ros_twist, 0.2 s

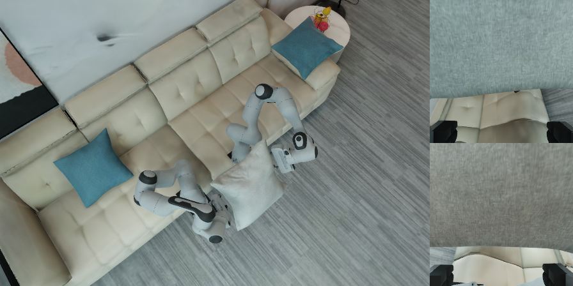R -291 -205 885, 56 66 -51, 67 1 74, 78. L -300 197 892, 57 -66 -49, -66 -1 -75, 78. Camera -700 583 2792, 34 -28 -90, -64 -77 0

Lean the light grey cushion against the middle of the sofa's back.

right_twist: {linear: {x: 0.066, y: -0.001, z: 0.185}, angular: {x: 0.01, y: 0.18, z: -0.02}}
right_gripper: {position: 0.078}
left_twist: {linear: {x: 0.069, y: 0.002, z: 0.188}, angular: {x: 0.01, y: 0.18, z: 0.00}}
left_gripper: {position: 0.078}
